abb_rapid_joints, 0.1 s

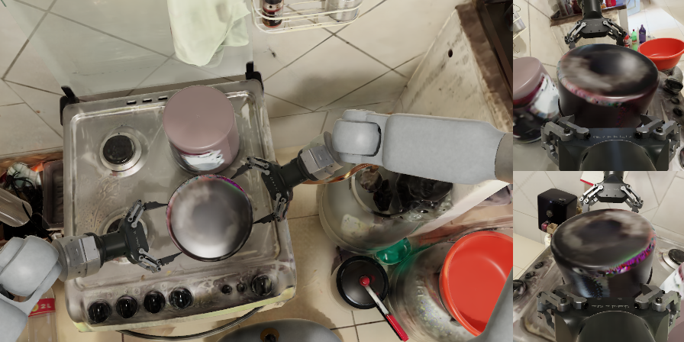R joints -138 -57 73 96 65 18 -34, 416 39 108, -12 80 -59, 93 30 20, 102. L joints 151 -1 -92 -115 -44 -1 42, 381 180 111, 25 -76 -59, -97 -15 -21, 102. Camera 153 46 1030, 33 -5 -94, -16 -99 0
T_ROB_R: MoveAbsJ [-138.3,-57.5,73.4,96.2,64.6,17.7,-34.0], vmax, fine, tool0;
T_ROB_R: g_MoveTo 101.8;
T_ROB_L: MoveAbsJ [150.6,-1.2,-91.7,-115.4,-44.2,-0.5,42.2], vmax, fine, tool0;
T_ROB_L: g_MoveTo 101.8;

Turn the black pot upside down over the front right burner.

T_ROB_R: MoveAbsJ [-140.3,-59.7,74.8,93.4,68.5,18.1,-37.8], vmax, fine, tool0;
T_ROB_L: MoveAbsJ [151.0,2.0,-91.4,-113.2,-48.4,-1.3,43.3], vmax, fine, tool0;
